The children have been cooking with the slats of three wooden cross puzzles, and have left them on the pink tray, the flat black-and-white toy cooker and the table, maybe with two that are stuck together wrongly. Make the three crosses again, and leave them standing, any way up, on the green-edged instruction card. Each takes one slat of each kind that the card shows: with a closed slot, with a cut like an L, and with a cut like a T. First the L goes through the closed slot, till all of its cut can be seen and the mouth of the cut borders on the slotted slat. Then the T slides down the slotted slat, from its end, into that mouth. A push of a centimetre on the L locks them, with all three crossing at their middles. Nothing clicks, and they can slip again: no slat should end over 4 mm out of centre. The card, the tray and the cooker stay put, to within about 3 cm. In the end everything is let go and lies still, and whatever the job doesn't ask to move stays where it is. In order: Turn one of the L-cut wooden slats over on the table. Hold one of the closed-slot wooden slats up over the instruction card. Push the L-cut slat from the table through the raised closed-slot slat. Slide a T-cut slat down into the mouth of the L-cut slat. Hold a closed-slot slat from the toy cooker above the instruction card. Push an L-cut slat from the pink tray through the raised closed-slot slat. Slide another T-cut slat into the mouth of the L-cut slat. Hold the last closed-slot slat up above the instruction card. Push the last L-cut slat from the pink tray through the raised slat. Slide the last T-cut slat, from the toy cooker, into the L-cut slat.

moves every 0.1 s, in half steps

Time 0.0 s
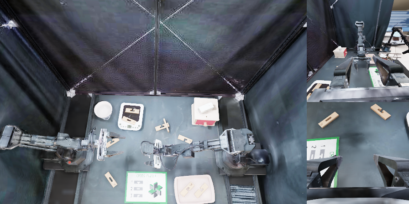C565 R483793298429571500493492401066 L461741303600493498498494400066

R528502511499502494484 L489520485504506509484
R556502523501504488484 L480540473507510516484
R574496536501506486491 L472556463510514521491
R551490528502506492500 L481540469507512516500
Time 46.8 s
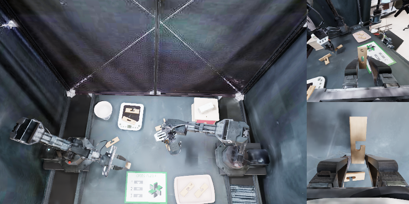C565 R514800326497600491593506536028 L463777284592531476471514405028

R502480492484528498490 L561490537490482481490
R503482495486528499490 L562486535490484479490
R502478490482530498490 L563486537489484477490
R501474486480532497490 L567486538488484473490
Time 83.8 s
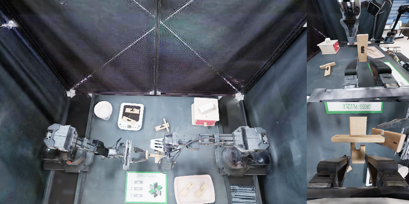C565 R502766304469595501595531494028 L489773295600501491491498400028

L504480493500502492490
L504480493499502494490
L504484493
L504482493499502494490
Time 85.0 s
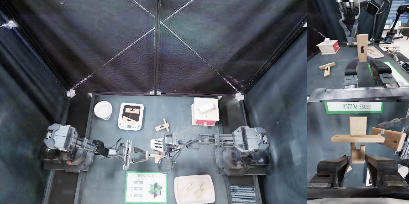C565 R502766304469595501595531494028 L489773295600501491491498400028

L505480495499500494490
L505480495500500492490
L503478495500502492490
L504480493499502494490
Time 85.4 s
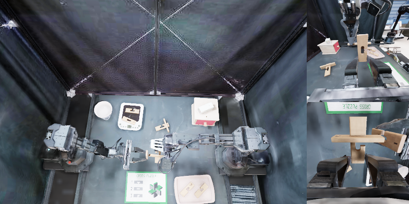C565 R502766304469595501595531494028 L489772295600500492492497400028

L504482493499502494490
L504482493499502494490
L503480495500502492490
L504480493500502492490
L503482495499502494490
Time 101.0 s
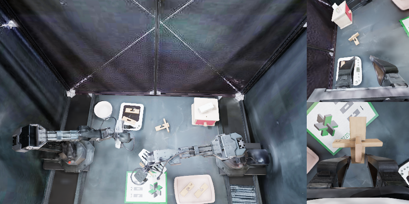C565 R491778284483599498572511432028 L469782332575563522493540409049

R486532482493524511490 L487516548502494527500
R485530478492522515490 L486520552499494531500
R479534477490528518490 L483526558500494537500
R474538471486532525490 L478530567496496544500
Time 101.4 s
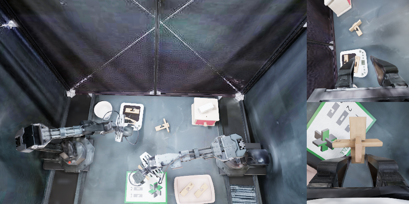C565 R488785279474596495559512420028 L465785342560576525488539409049

R474536469483532527490 L478530569493496546500
R474532471481530528490 L480528561490498545500
R475530474481528530490 L481528555490502545500
R475530476478526532490 L484528550486504544500
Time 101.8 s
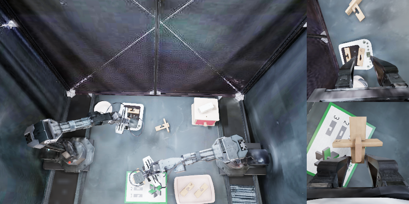C565 R484792273458590491541510409028 L460790352537590521478530407049

R475530476478522534490 L486528544484506543500
R474526480477520536490 L489526537482510543500
R475528482478518534490 L493522529481512539500
R484518490486512524490 L496514518485508527500
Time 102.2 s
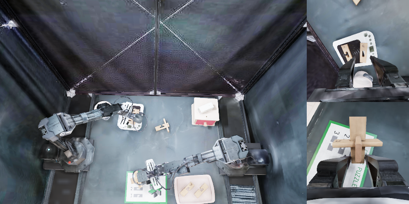C565 R480796269440579487528505404028 L458795358515598509467514407049

R487522495487508522490 L500512510487508522500
R488528497489506520490 L503512507487510522500
R488532497489508520490 L501512504487510522500
R494528501492506515490 L501506504490506516500
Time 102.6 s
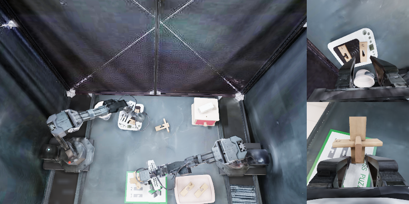C565 R478799268430569484523501403028 L457797359503600502460503408049

R496526501493504513490 L501502504496502509500
R496526501492502515490 L503500503
R494528501492504517490 L503500503
R494528501494502517490
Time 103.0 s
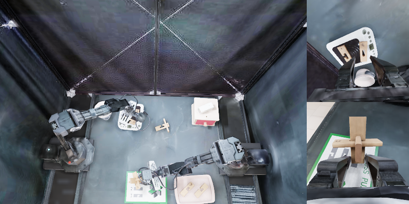C565 R477801267423561482521498402028 L457797359501600501459501409049

R495524503495502513490 L504498501
R499520504498500508490 L504498501
R501516504 L504498501
R501514504 L504498501
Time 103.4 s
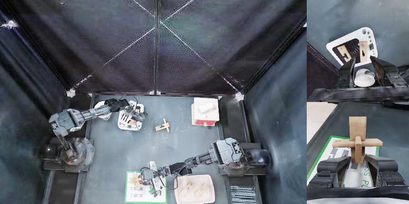C565 R476802267419556482521498402028 L457797359501600501459501409049

R501514504 L504498501
R503514505 L504498501
R501512504 L504500501
R503514505 L504502499
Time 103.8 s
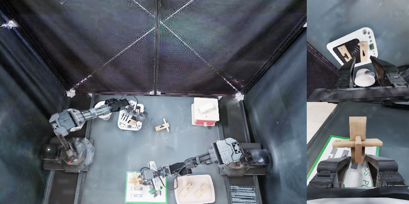C565 R476802267419556482521498402028 L457797359501600501459501409049

R501512504
R501512504
R503514505
R503514505
R503514505
R503514505
R501512504
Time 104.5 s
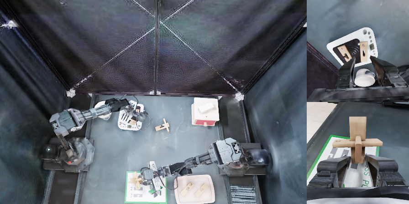C565 R476803267420556482521498402028 L457797360500600501460501408049

R501510504
R501506504
R499504504
R499504504
R499504504
R499504504
R499504504
R499502504
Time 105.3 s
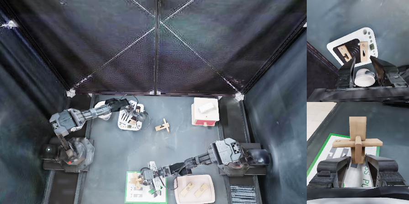C565 R477804267420557482521498402028 L457797360500600501460501408049

hold
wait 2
R497510503 L493512494
R498516501 L493524488
R495518503 L488530483498498500500
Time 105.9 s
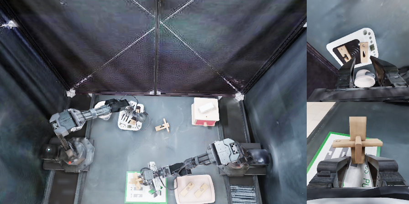C565 R477806267420557481521498402028 L458799359501600501460502408049

R493512503 L486530482
R493508503 L489528487
R493504504 L492526492
R489502502 L493526494
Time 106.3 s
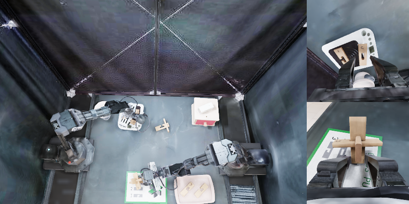C565 R477809267421558481521498402028 L457802358502600501461501408049

R489500502 L493526494
R489496502 L493520494
R489500502 L493514494
R489502504 L493510494
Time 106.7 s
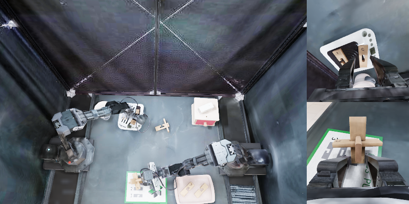C565 R476809267420557481522498402028 L457804358502600501461501408049

R491502502 L491508496
R493502503 L491508496
R495502503 L491506494
R497502503 L491508494
R497502503 L491508494
R497502505 L493506494
R497502503 L491508494
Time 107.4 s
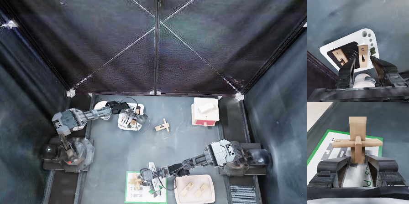C565 R475809267420557481521498402028 L457804358502600501461501408049

R497502503 L491506496
R499502504 L491508496
R499500504 L491506494
R497500503 L493506494
R497500503 L493506494
R499500504 L491506494
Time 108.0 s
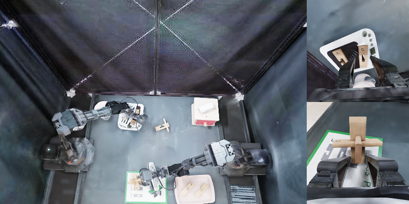C565 R475809267420557481521498402028 L457804358502600501461501408049

R501502504 L491506494
R501502504 L493506496
R501502504 L493506494
R501502504 L493506496
R499500504 L491506494
R499500504 L491506496
L493506494
L493506494
R501502504 L493506494
L493506494
L493506494
L493506496
R501502502500502500514 L493510494500500502487
R500500502498502500511 L491514494500500502487
R500500502498502500509 L491514494500500502492
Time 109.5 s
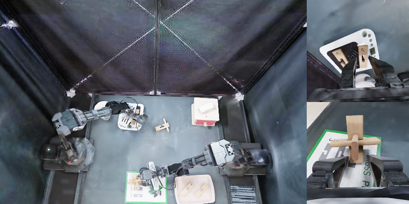C565 R475810268420557482520498402038 L457805358502600501461502408039

R501496496 L491512496
R502496492 L491512496
R502496490 L491512496
R502496490 L491512496498500501462
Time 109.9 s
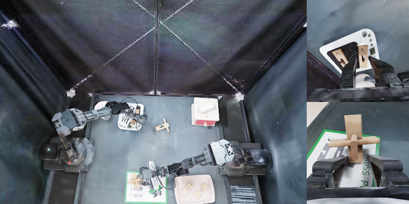C565 R475810268420557483519497402038 L457805358502600501461502408033

R500494490 L491512496498500501462
R500496490 L492514498499500504473
R500494490 L493514496499500504472
R502494490 L492512498500500502472
R500492492 L492512498
R500494492 L492512498
R500492490 L492514498
R500494492 L492512498
R529470499 L492482498
R559450503 L492450498
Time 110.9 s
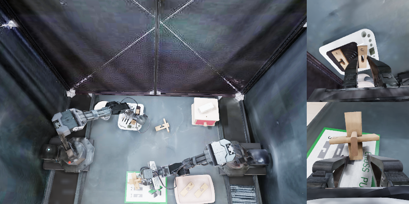C565 R478809269420558483519497402038 L457804357501600500461500408028

R560424506500498502506 L495440497504498493490
R552414506500498502506 L504440499513496480490
R548418505 L505450495516494475490
R533444501 L497472493510496484490
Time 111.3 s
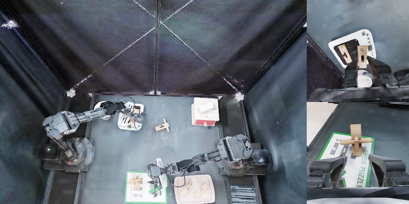C565 R486796270420557482520497402043 L457795357510599506464509407028

R545460494507494489506 L499476487511494480490
R562466490514490476506 L500474484515492473490
R557468486511490478500 L502478482514494475490
R564482480511488480500 L505480481512496476490
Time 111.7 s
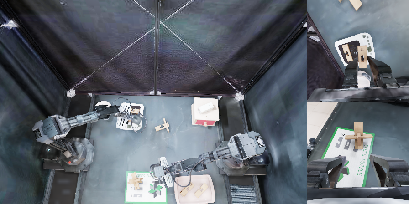C565 R494790270427566483523500403049 L458791355523596514470521407028

R577498479511486480500 L503484480510496476490
R589502480512484476500 L503482478510496474490
R591508478512484476500 L504482472511496472490
R591512480510484476500 L505484468509496471490
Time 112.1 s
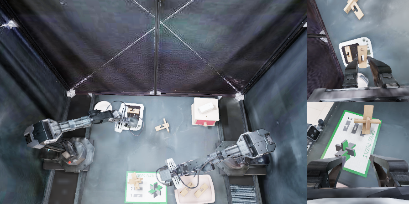C565 R506790268436575482530502405049 L459788352536591520476530408028

R593516481510484476500 L506484466509498471490
R565512484508488483500 L503492478506498481490
R563514486508488483500 L503494476505500481490
R573520484509486479500 L505492468505500477490
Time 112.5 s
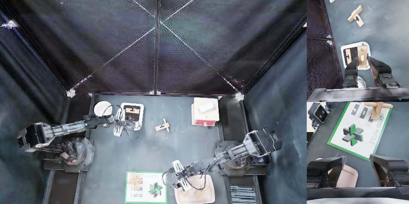C565 R520791266448583482537503407049 L461784346550583524483537409028

R584522483512484476500 L509488463504500472490
R587526481512480474500 L510488455503502468490
R588528482515480473500 L513488452502504466490
R575526487512482476500 L510492457502504472490
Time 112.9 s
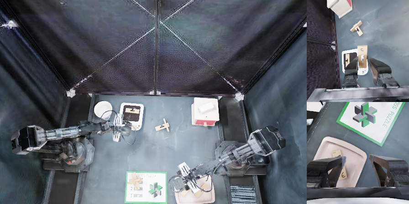C565 R533795264462591483547504412049 L464781339565571525489542410028

R577530487515480473500 L514492448499506467490
R581534488517480469500 L517492436496508462490
R577538487521478464500 L522492423493510459490
R572540490521478462500 L523492419489512460490
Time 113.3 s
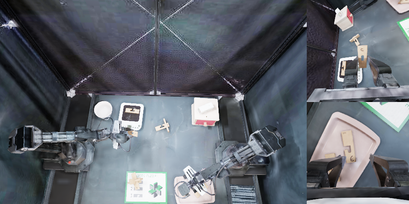C565 R546799262480597489557502418049 L468778328581555520495541409028

R543526493515486473500 L513498445492508473490
R527522492514488475500 L515500446491510475490
R522526493517488471500 L517506436486512474490
R518522492514490476500 L515506446488510481490
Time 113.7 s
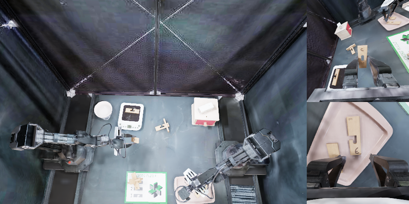C565 R551803262496600497561500421049 L472776317591541512496535406028

R510512492507494487500 L516506442487512478490
R505506495503496495500 L519508437483512476490
R501504494 L514508450486510480490
R501502494 L513508452486510482490
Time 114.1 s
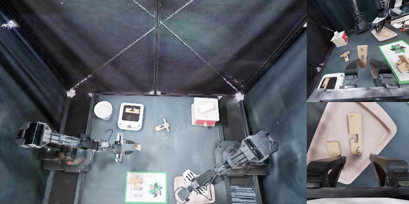C565 R551804262499600499562500422049 L476775308596528503495527404028

R503502495 L514510458484508482490
R503504495 L512510458483508484490
R503504495 L511510461483508484490
R503504495 L509510469485506486490
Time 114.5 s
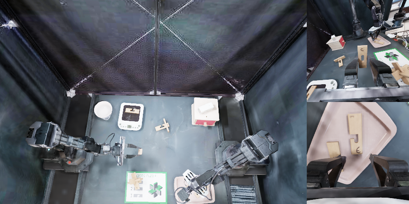C565 R551804262499600499562500422049 L479775301599516496494517402028

R503502495 L508508475487506487490
R503502495 L506506481488504489490
R503504495 L505504487492504492490
R503502495 L507504489490502489490
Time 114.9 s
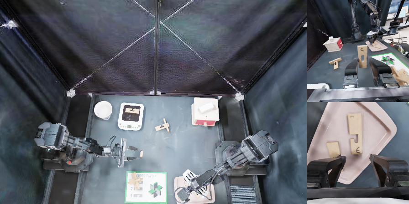C565 R551804262499600499562500422049 L481775298599509493493510401028

R503502495 L511502490489502487490
R503504495 L511500488485502484490
R503504495 L512500491485502484490
R503502495 L506502493492502490490
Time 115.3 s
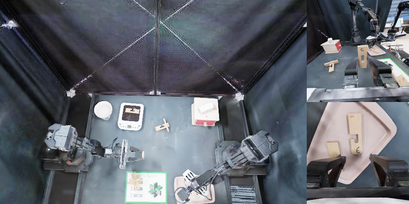C565 R551804262499600499562500422049 L483775297600500492492502400028

R503504495 L501502496497502495490
R503504495 L497504497
R503504495 L497504497
R503504495 L496504499
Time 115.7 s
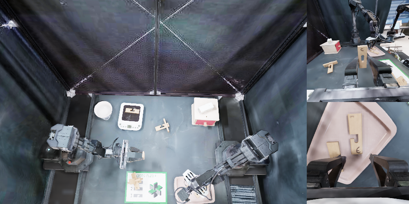C565 R552804262500600499562500422049 L484775296600498492492501400028

R503504495 L496504499
R501502496 L496504499
L496504499
L496504499
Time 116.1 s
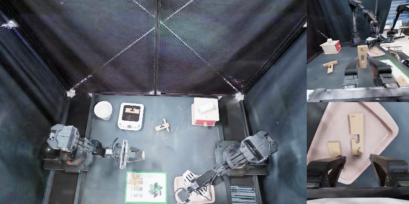C565 R552805262500600499563499422049 L484775296600498492492501400028

L496504499
L496504499
L496504499
L496504499
L496504499
L496504499
L496504499
L496504499
L496504499
L498504500
L498504501
L498504501
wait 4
R502512500
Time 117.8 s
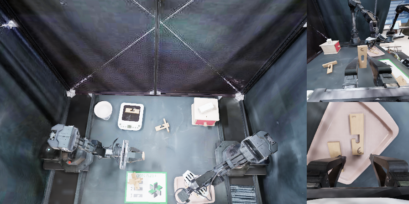C565 R552805262500600499563499422049 L484775296600498491491501400028

R502524500500498498500
R504530501
R505528503502498499500
R507524504
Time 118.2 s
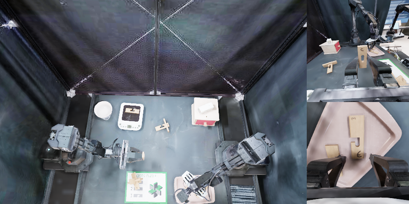C565 R551808261500600499564499423049 L484775296600498491491501400028

R507522504
R507522504
R507522504
R507520504
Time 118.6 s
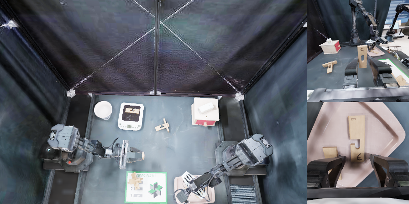C565 R551811261500600499564500423049 L483775296600498491491501400028

R507516504
R507510504
R507506504
R509506506
R509506506
R509506506
R509506506
R509506506
R509506506
R509506506
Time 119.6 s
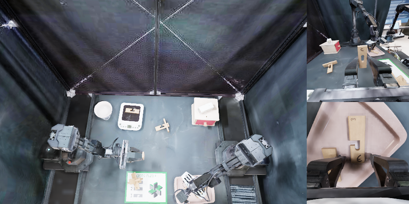C565 R551812261500600499564500423049 L483775296600498491491501400028

R509506506
R507506504
R509506506502500499460
R507506504502500499460
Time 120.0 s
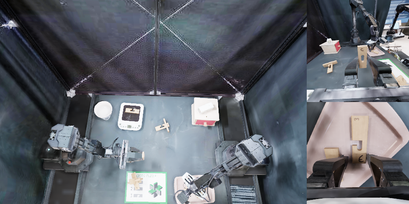C565 R552812260500600499565499424033 L483775296600498491491501400028

R504506511502500499463
R501506513502502499473
R501506515502502499473
R501504513502502499473
R501506513
R501506513
R501506513
R501506515
R501504513
R501506515
R501478515
